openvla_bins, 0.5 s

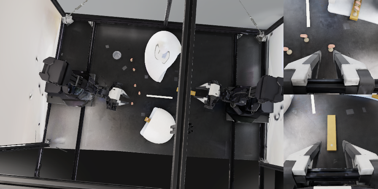R 303 -11 1456, -79 -12 60, 24 -96 12, 43. L -80 31 1452, 76 27 59, -23 96 -14, 23. Camera 1488, -1 -15 -99

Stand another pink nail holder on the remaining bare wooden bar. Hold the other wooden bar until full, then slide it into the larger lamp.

128 129 129 127 128 129 187 128 128 128 128 128 128 104
